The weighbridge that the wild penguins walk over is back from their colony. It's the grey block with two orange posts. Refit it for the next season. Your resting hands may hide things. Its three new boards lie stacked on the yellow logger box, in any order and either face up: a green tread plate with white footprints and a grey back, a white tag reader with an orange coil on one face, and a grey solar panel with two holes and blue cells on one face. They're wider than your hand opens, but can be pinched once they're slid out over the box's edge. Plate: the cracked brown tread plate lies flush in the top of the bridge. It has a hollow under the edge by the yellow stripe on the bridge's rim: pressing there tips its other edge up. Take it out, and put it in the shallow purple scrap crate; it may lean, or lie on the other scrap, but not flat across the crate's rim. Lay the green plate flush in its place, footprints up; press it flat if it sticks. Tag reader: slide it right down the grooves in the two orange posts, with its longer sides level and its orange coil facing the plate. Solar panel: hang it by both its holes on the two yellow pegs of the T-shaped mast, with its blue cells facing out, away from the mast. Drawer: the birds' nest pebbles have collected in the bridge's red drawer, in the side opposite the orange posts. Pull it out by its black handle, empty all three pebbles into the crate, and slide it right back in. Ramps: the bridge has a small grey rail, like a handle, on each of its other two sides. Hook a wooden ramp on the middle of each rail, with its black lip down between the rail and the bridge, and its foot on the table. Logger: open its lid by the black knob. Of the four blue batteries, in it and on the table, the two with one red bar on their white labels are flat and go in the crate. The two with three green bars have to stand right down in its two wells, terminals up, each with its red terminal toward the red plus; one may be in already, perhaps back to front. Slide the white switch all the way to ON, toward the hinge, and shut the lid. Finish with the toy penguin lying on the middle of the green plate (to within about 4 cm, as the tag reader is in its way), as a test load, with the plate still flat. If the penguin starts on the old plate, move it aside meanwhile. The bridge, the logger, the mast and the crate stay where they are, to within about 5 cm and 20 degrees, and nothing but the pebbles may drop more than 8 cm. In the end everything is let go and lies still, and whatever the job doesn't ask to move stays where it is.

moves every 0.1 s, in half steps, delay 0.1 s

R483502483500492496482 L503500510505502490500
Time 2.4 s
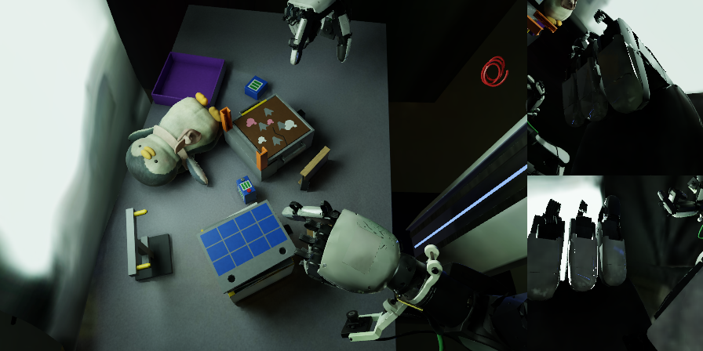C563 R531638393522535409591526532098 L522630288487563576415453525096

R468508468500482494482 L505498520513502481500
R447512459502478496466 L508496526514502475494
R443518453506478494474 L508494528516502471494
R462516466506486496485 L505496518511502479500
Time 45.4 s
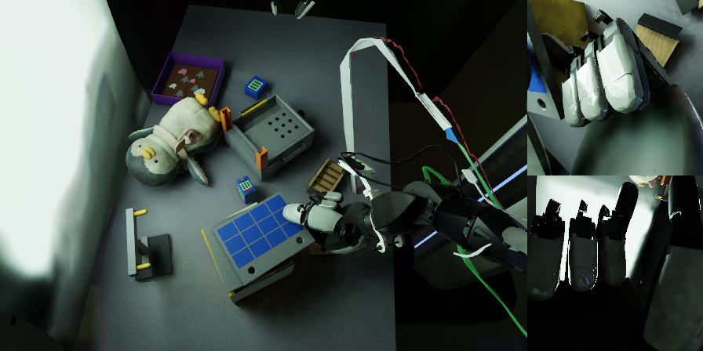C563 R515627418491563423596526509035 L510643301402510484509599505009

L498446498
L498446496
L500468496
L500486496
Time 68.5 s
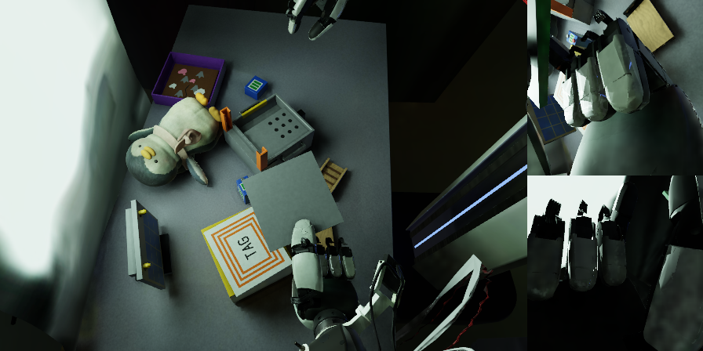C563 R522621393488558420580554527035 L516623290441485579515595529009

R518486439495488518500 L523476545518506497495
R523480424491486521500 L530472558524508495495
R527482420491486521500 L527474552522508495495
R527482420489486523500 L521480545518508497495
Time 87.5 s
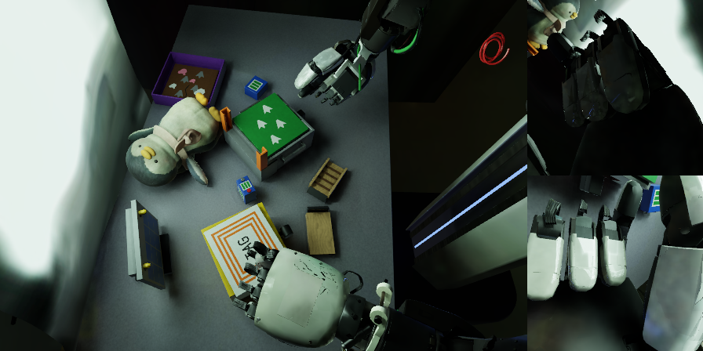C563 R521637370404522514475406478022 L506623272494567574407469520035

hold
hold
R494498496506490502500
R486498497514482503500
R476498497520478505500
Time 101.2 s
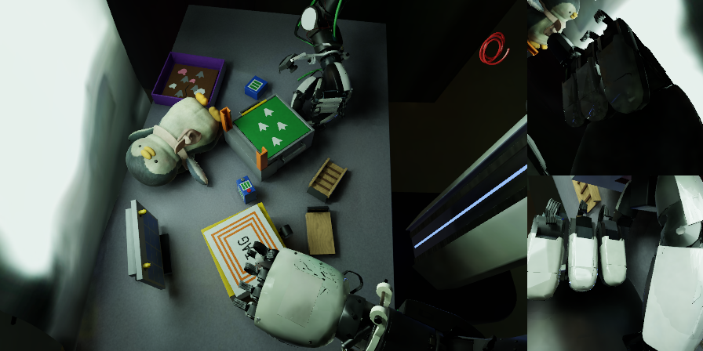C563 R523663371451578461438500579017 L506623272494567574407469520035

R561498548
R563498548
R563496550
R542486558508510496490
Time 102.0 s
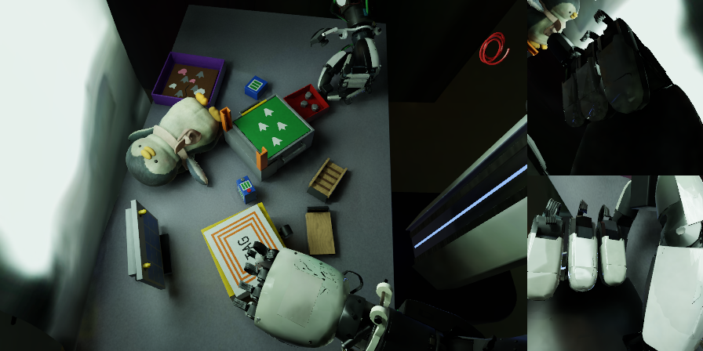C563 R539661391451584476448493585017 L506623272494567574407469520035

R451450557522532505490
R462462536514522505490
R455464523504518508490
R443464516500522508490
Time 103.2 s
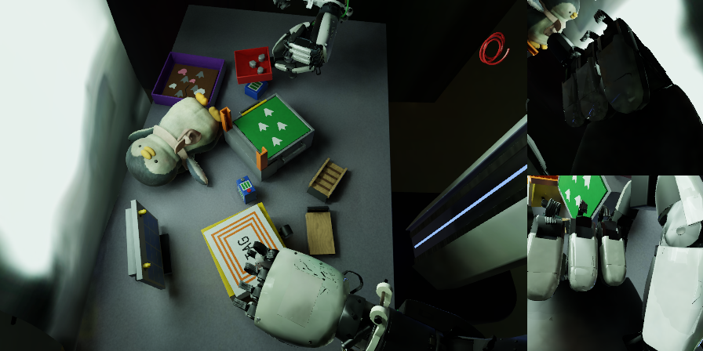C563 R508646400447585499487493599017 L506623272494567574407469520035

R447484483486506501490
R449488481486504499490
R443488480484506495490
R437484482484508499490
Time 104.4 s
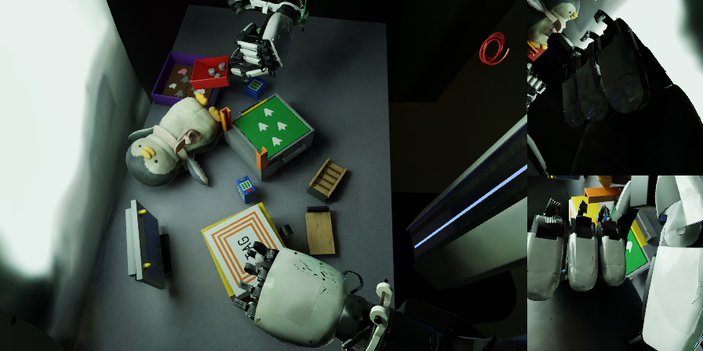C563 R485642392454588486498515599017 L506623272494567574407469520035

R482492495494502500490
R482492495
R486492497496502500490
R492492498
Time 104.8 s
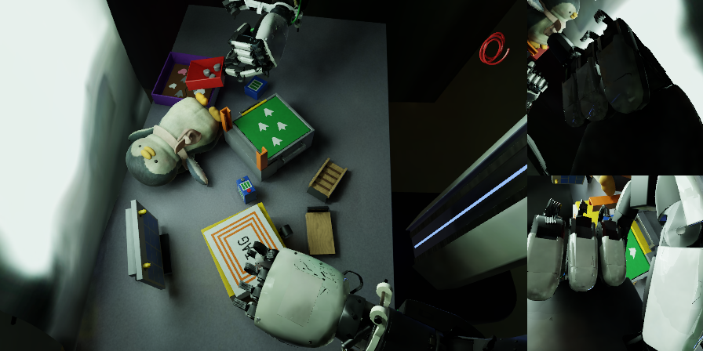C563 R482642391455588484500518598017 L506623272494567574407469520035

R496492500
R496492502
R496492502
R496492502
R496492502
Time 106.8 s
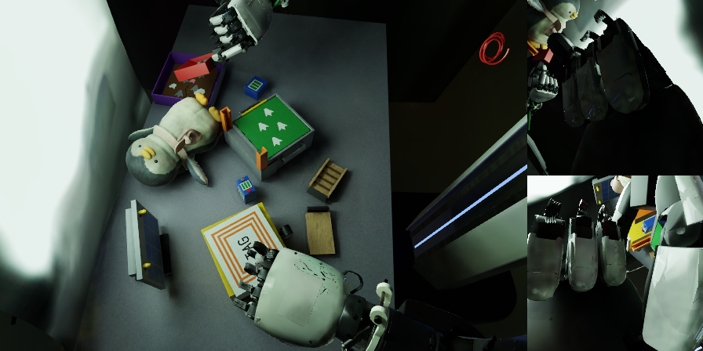C563 R477634393473589463525544586017 L506623272494567574407469520035

R482492503471514482490
R484496505469514482490
R484498507469514482490
R485500509469514484490
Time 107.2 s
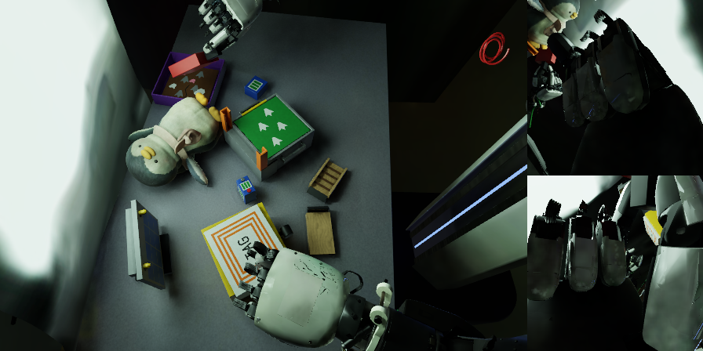C563 R473632394479582447540557572017 L506623272494567574407469520035

R485502511469514484490
R487506513467514484490
R487508513467514486490
R489508511471512488490
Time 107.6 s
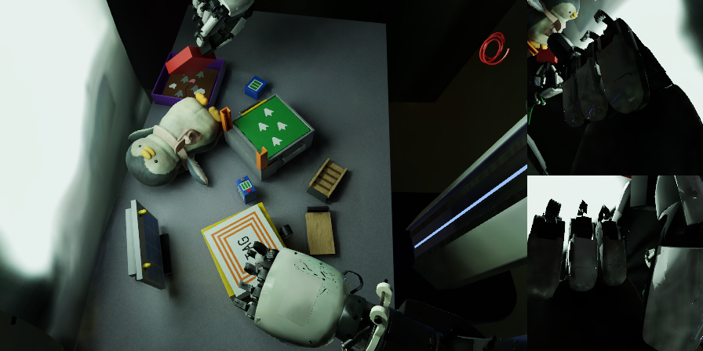C563 R470631398481571432553565554017 L506623272494567574407469520035

R491508509473510490490
R495506508475510492490
R495508508478510493490
R497508508477508491490
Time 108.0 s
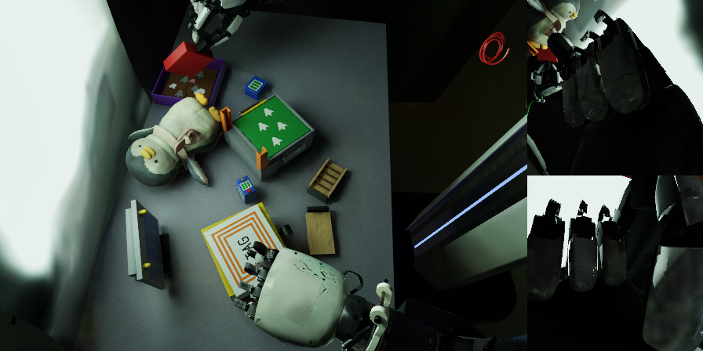C563 R468632400480559422561570537017 L506623272494567574407469520035

R497508510477508491490
R497506512478508493490
R497508510478508493490
R499510510478508493490
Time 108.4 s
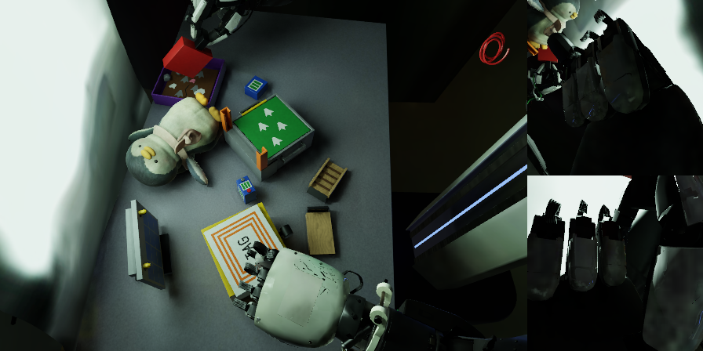C563 R467632404477548415566571523017 L506623272494567574407469520035

R501510510478510495490
R501508510478510495490
R502510508476508493490
R501510510476508493490
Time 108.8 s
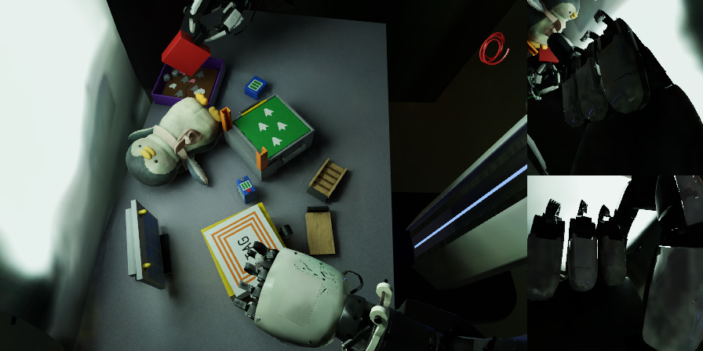C563 R466632407472536411569572507017 L506623272494567574407469520035

R501510512478508495490
R503510510478508495490
R503512510476508497490
R505512510476508497490
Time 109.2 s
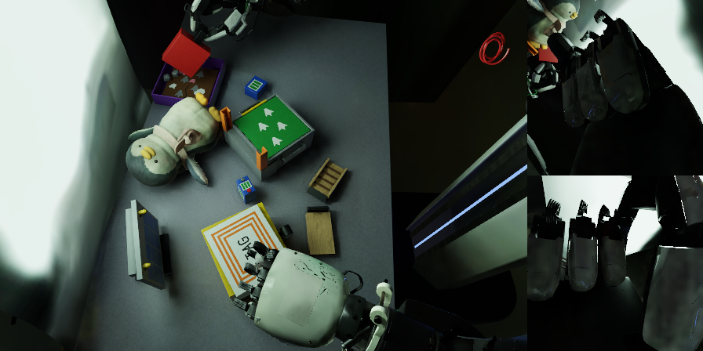C563 R466634409467523408572569491017 L506623272494567574407469520035

R505514510478508497490
R506512502486504497490
R504512504486504499490
R504510506480506499490
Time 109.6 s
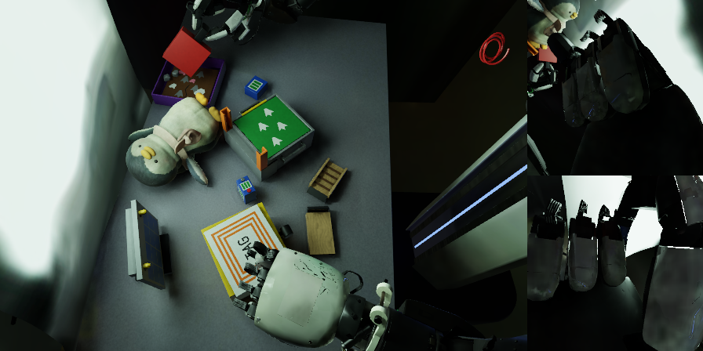C563 R466635412462512408571567479017 L506623272494567574407469520035

R504510504484506499490
R506512504486504497490
R506512504482504497490
R506512502486502497490
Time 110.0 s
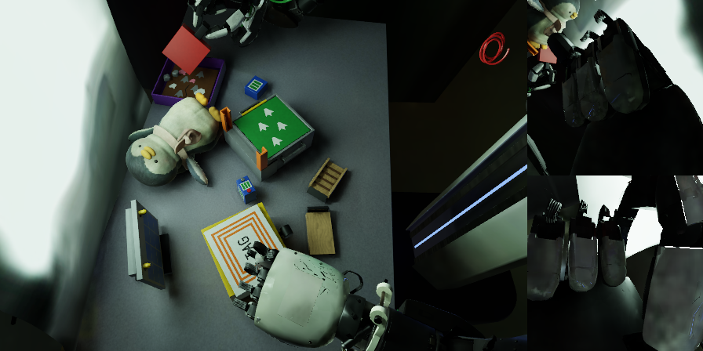C563 R466636414458502409570564469017 L506623272494567574407469520035

R504510500492502498490
R504506498
R504502498
R504502496
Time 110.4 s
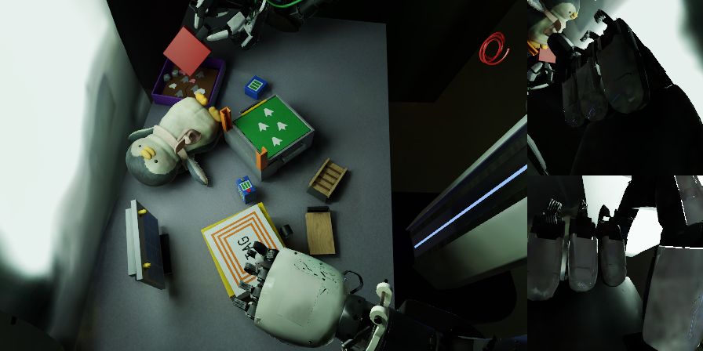C563 R466637414456499410570562465017 L506623272494567574407469520035

R502502498
hold
R502504498
hold
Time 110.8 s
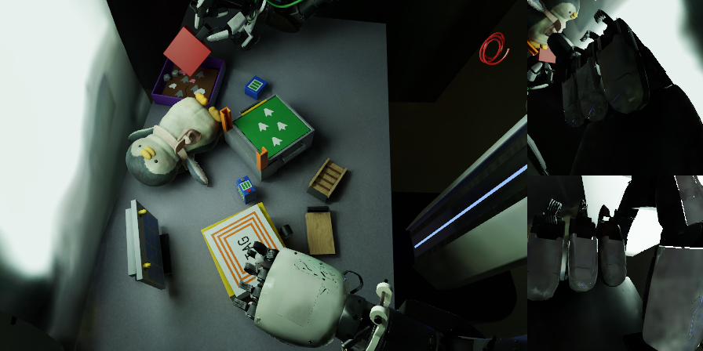C563 R467637414457498410571562465017 L506623272494567574407469520035

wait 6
R500496494510496501490
R497492486522490501490
R495484480530486502490
R493478480534486504490
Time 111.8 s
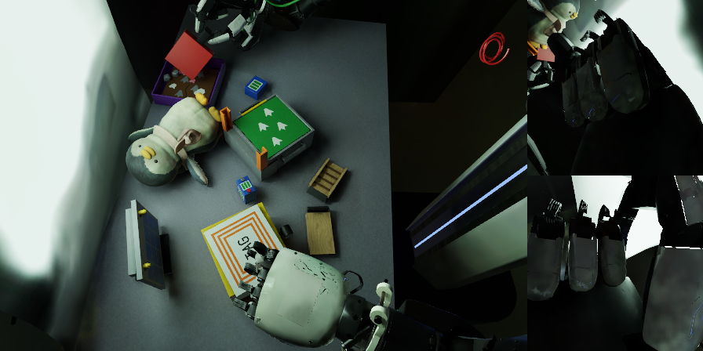C563 R467638412461507408572565475017 L506623272494567574407469520036

R495480480536486506490
R497482478536484504490
R501486476536484506490
R503488478536484506490
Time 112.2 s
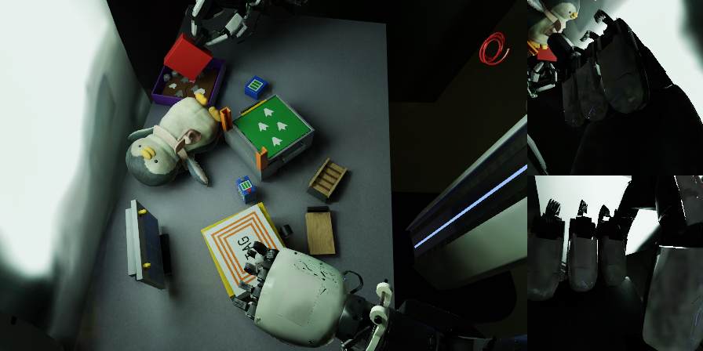C563 R466635407470529409571570499017 L506623272494567574407469520036

R503490478535484508490
R503490478535486508490
R507490478535486510490
R510490475535484510490
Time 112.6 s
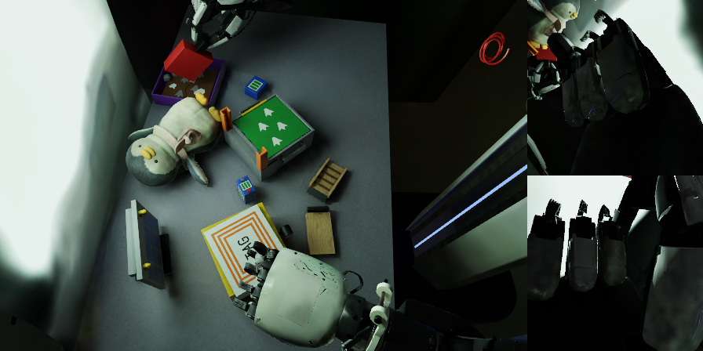C563 R467634402478550416566571525017 L506623272494567574407469520036

R517490485535484514490
R525492490533486516490
R538492500529486518490
R548492505527484522490
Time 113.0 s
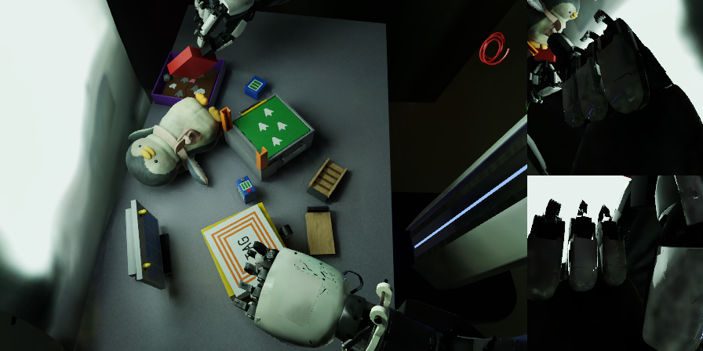C563 R471634399480566428555569548017 L506623272494567574407469520036

R553492511528484524490
R557496513529484522490
R559494510529484520490
R561494510527482520490
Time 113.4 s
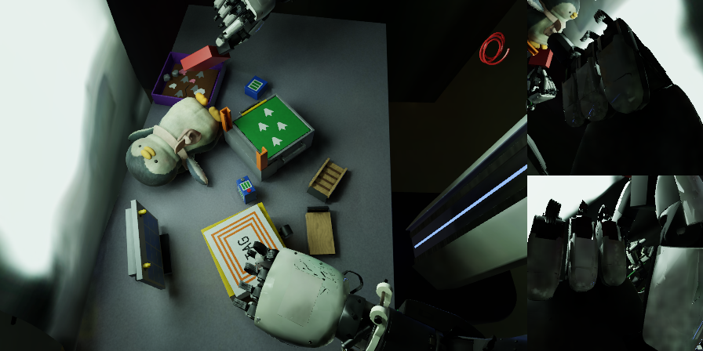C563 R481633400475576440537565567017 L506623272494567574407469520036

R565496512527482518490
R569500512529482516490
R575506509531480512490
R577508509531478508490
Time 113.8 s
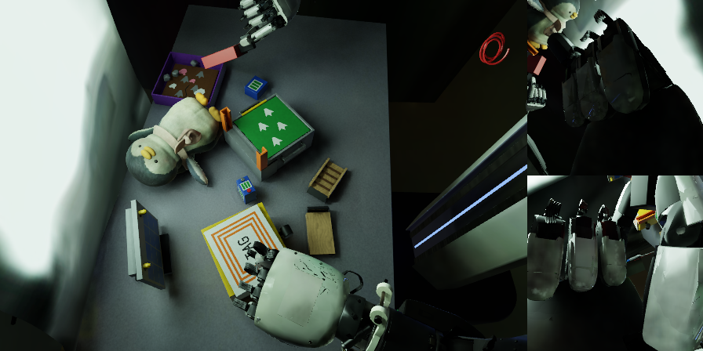C563 R494634401472583452520554582017 L506623272494567574407469520036

R551504509520486505490
R549504509520486503490
R561508508526484504490
R553508507522486503490
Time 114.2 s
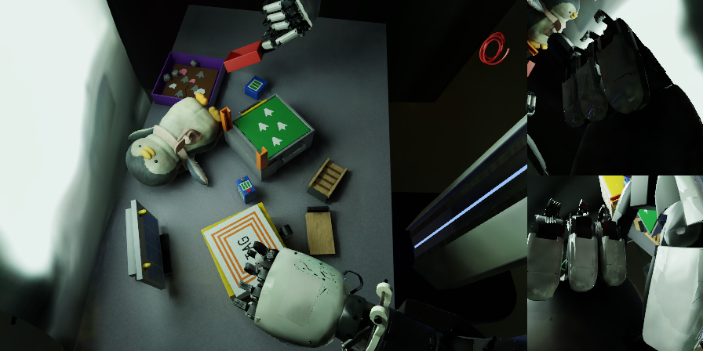C563 R505635402474589462508541591017 L506623272494567574407469520036

R555510507522484501490
R561514506524482503490
R553510507520484503490
R554514503520482503490
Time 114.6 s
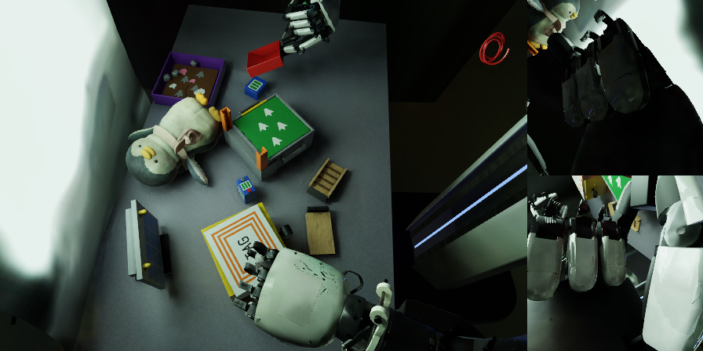C563 R517638403477593473496527596017 L506623272494567574407469520036

R562518502522478505490
R552516499516482503490
R552522493514478505490
R555528485515470511490
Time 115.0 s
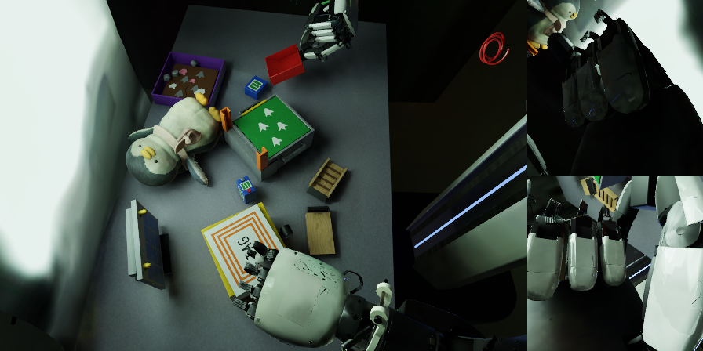C563 R527642403477596481482515597017 L506623272494567574407469520036

R541520485508478505490
R535522480503480510490
R534526472501474520490
R538534462497470522490
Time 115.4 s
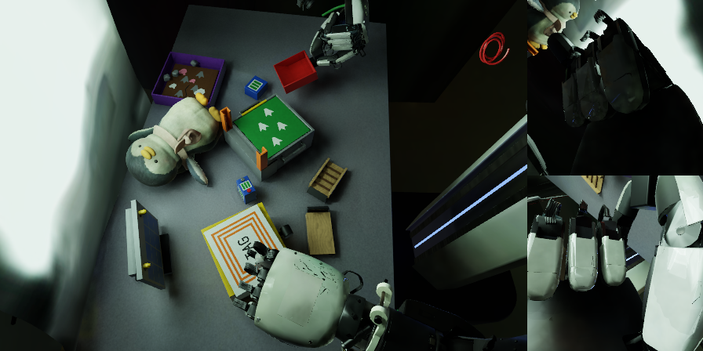C563 R534645400470594482466507594017 L506623272494567574407469520036

R539536455493470522490
R531534452491472523490
R525532454490474525490
R519532459490480525490
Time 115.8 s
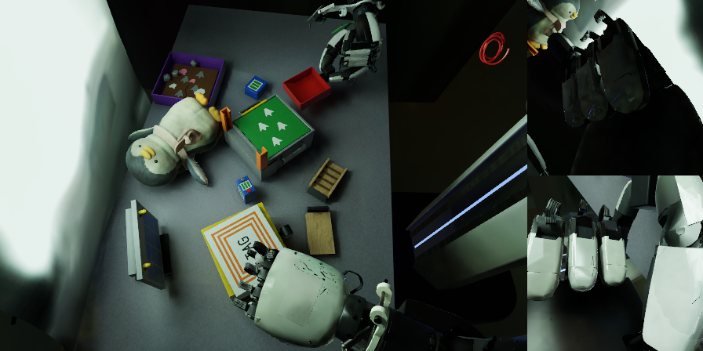C563 R540650392459586471446503584017 L506623272494567574407469520036

R516532465491484519490
R514526475495490510490
R507524484496494506490
R501522490
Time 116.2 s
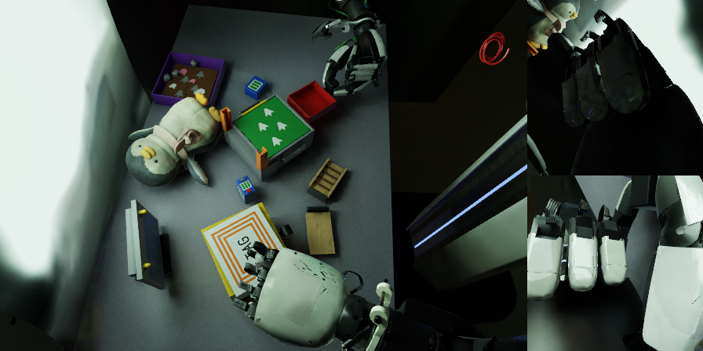C563 R542655386453580462439501579017 L506623272494567574407469520036

R498520494
R500518494
R500518494
R500518492
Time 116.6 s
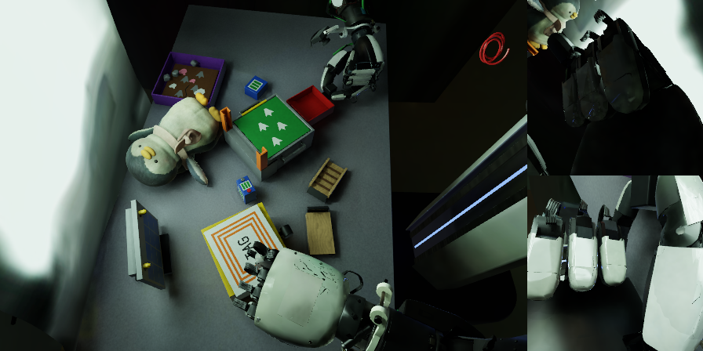C563 R541658386452579462438501579017 L506623272494567574407469520036

R500516494
R500512496
R502506496
R502502496
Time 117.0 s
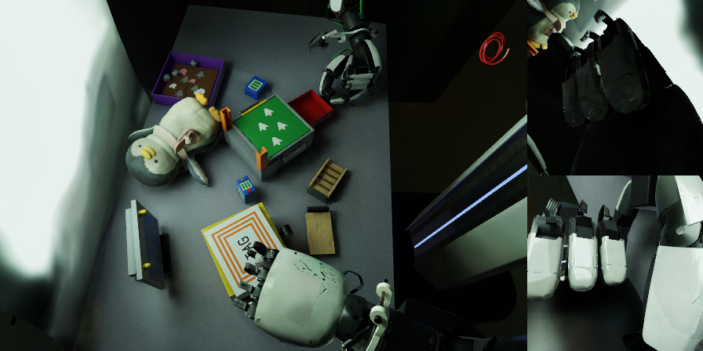C563 R541661386453579462438501579017 L506623272494567574407469520036

hold
hold
hold
hold
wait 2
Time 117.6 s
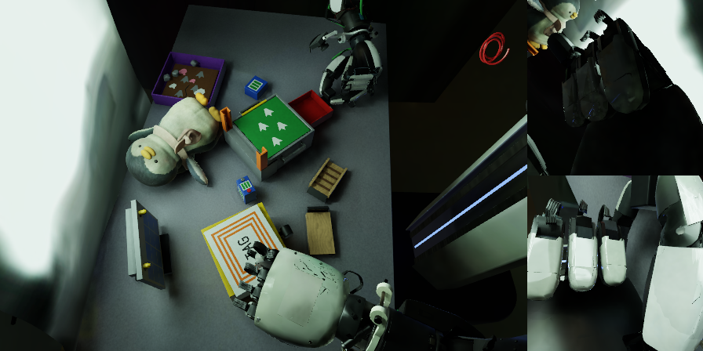C563 R541661385452579462438500579017 L506623272494567574407469520036

R496502496
R489506491
R485504487
R485502487
R487500491
R485498491
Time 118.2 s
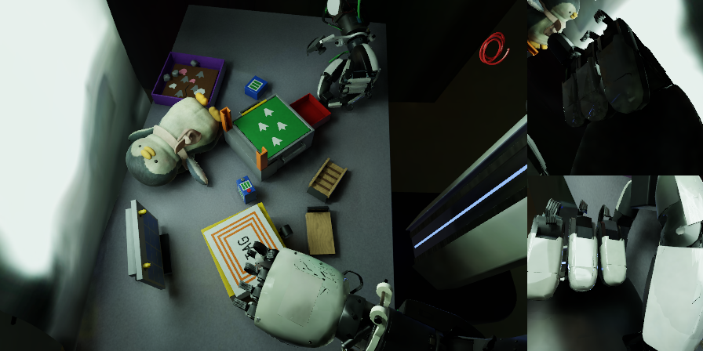C563 R540662384453579462438500578017 L506623272494567574407469520036

R483496489
R483496489
R485496489
R490496493
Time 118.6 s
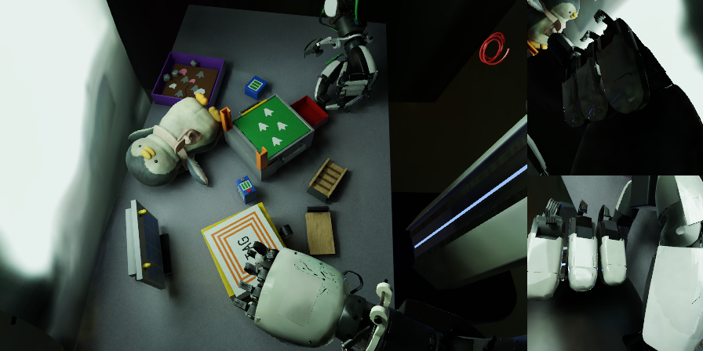C563 R538662382453580462438500578017 L506623272494567574407469520036

R496496496
R496496498
R494494498
R494494498
R496496498
R498496498
R498496498
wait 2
R485498487
R470498476
R462498470
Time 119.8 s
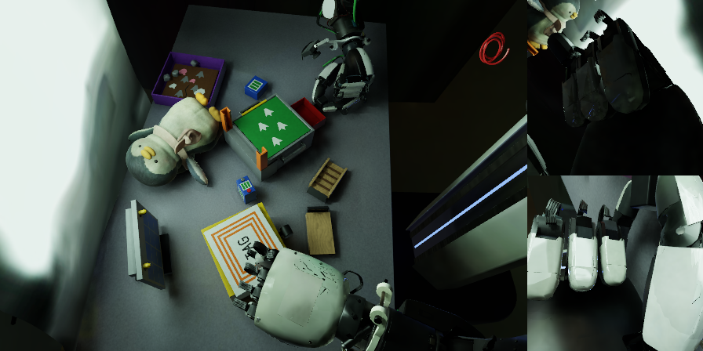C563 R535662380453580462438501578017 L506623272494567574407469520036

R460502470
R462504472
R466504476
R473502480
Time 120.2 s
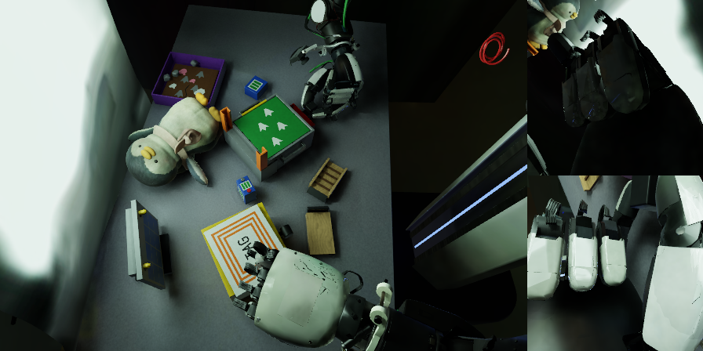C563 R529662375453579461437501578017 L506623272494567574407469520036

R477502483
R479502485
R481502487
R488502493
